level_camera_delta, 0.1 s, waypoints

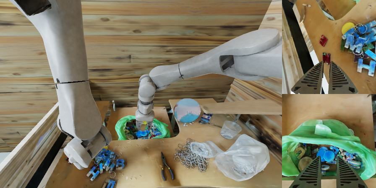R 16 563 486, -3 99 15, 100 3 1, 48. L -297 515 283, -52 79 33, 66 62 -42, 20. Base. Camera 645, 0 54 84, 100 0 0

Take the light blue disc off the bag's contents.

R500515510500500500501 L500500500500499501502 B500500500
